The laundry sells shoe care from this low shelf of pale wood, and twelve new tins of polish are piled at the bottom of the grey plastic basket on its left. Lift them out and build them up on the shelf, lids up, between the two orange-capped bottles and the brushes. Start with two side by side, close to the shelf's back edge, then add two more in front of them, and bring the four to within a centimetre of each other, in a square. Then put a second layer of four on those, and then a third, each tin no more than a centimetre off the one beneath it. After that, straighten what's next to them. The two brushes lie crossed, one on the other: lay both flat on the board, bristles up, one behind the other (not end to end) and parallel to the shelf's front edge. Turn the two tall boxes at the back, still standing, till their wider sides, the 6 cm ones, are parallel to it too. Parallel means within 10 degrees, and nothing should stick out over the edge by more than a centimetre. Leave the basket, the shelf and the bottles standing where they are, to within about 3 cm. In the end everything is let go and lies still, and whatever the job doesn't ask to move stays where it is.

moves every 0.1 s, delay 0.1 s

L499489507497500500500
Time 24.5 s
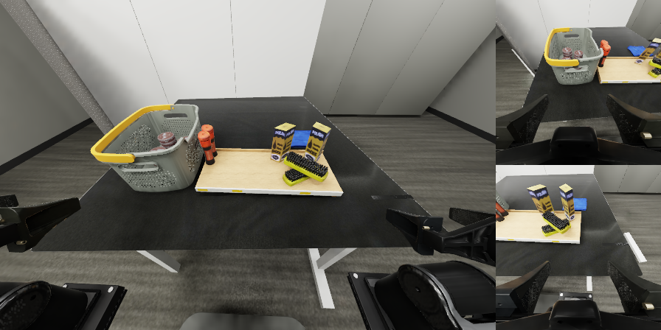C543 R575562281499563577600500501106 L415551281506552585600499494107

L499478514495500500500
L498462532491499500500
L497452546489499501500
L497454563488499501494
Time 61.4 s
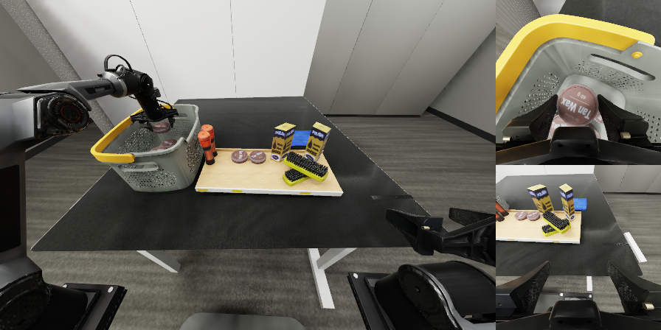C543 R575562281499563577600500501106 L406572393478586546592503539072

L559451468501523499490
L568472462498523499490
L572485459497523499490
L574494457496522499490
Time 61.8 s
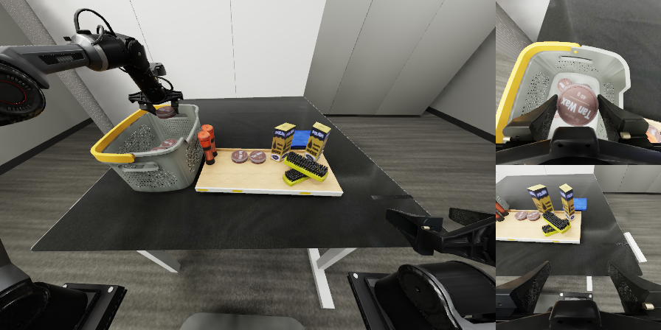C543 R575562281499563577600500501106 L426557382490585551599503514072

L574499458496521499490
L574500459496520499490
L574501459496520499490
L573501459496520499490
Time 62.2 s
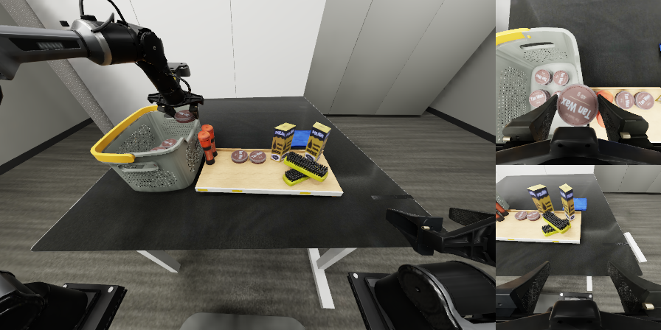C543 R575562281499563577600500501106 L450556369502587549599503490072

L572502457496520499490
L571509457497521499490
L570515457498521500490
L562532462499521500490
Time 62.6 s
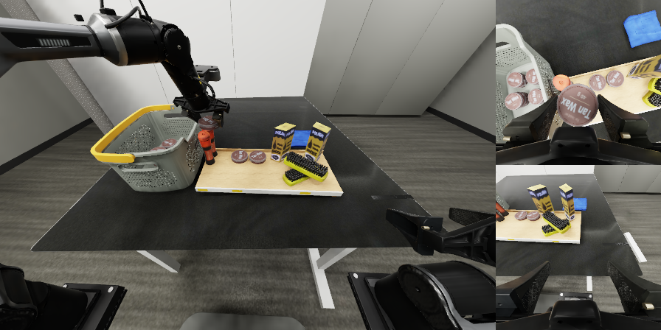C543 R575562281499563577600500501106 L473558355513589544594503467072

L557546467499521499490
L540564478500519499490
L528576486499516498490
L515575493499511499490
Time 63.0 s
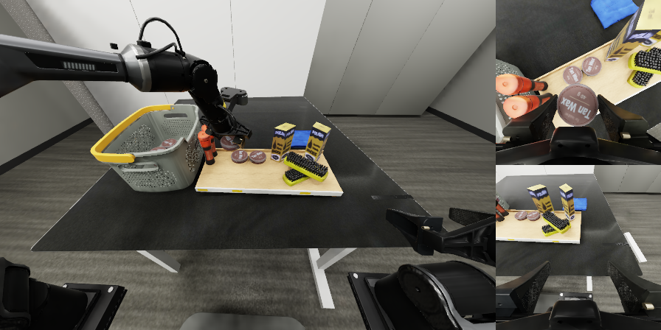C543 R575562281499563577600500501106 L487574346522589540585503447072

L508567497499506499490
L503549500500503498490
L502535502
L500524503
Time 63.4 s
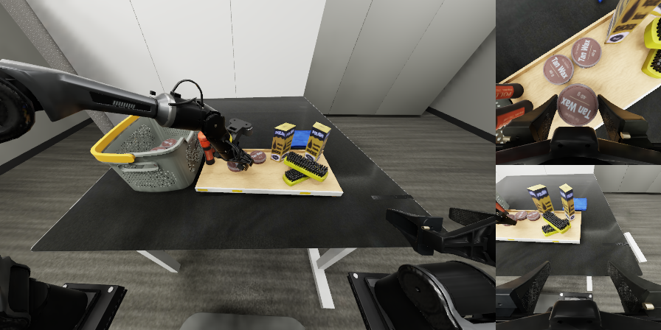C543 R575562281499563577600500501106 L489592345525589538581502441072

L499519503
L498516502
L498515502
L498512501
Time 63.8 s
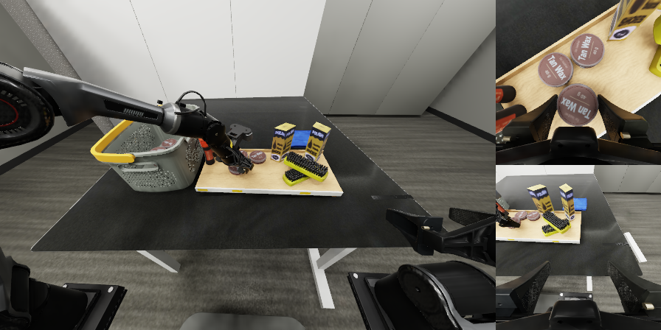C543 R575562281499563577600500501106 L490596346526588539581502441072

L498509500
L498507499
L498506499
L498506499
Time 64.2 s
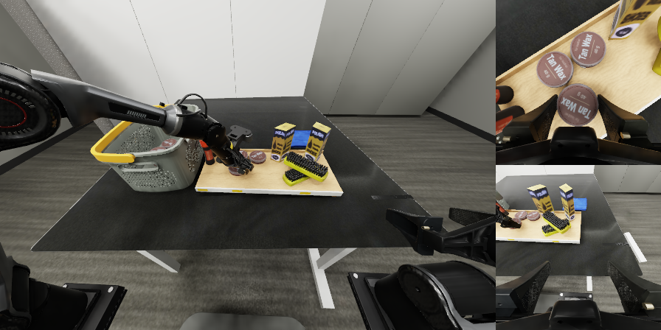C543 R575562281499563577600500501106 L490597346526588539581502441072

L498504499
L499502500
hold
hold
